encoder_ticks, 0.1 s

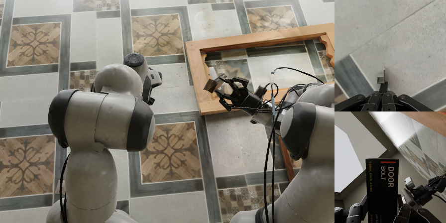R joints -11 25 -4 -138 106 90 -32, 544 -118 201, 51 86 3, -57 36 -74, 49. L joints -14 26 7 -131 -8 156 23, 521 192 22, 0 0 -100, -39 -92 0, 1. Camera -2 57 1192, 39 1 -92, 6 -100 1
1923,2336,1999,473,3252,3077,1680,49,1894,2344,2132,554,1956,3828,2307,1

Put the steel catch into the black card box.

1923,2336,1999,473,3252,3077,1680,49,1887,2320,2139,548,1964,3809,2300,0
